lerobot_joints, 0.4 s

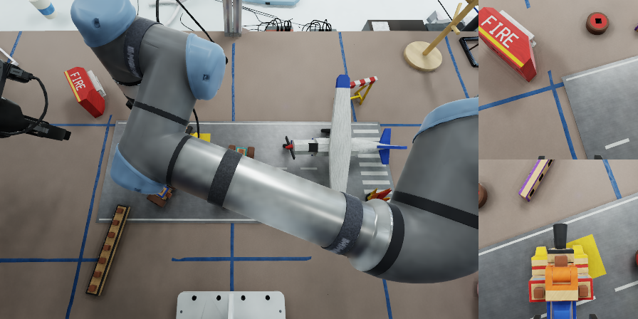R joints 31 -14 58 -94 110 87, 505 149 159, -1 0 -100, -35 -94 0, 48. L joints -51 -94 -113 -110 -115 -39, 490 411 172, 24 -10 -97, -31 -95 2, 49. Camera 226 -18 691, 35 -1 -94, -1 -100 1
{"right_j1.pos": 31.5, "right_j2.pos": -13.6, "right_j3.pos": 57.7, "right_j4.pos": -94.1, "right_j5.pos": 110.3, "right_j6.pos": 87.3, "right_grip.pos": 55, "left_j1.pos": -51.0, "left_j2.pos": -94.5, "left_j3.pos": -113.3, "left_j4.pos": -110.5, "left_j5.pos": -115.4, "left_j6.pos": -39.4, "left_grip.pos": 56}

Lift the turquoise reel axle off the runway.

{"right_j1.pos": 33.3, "right_j2.pos": -25.7, "right_j3.pos": 74.2, "right_j4.pos": -99.3, "right_j5.pos": 111.7, "right_j6.pos": 123.5, "right_grip.pos": 55, "left_j1.pos": -51.0, "left_j2.pos": -94.5, "left_j3.pos": -113.3, "left_j4.pos": -110.5, "left_j5.pos": -115.4, "left_j6.pos": -39.4, "left_grip.pos": 55}
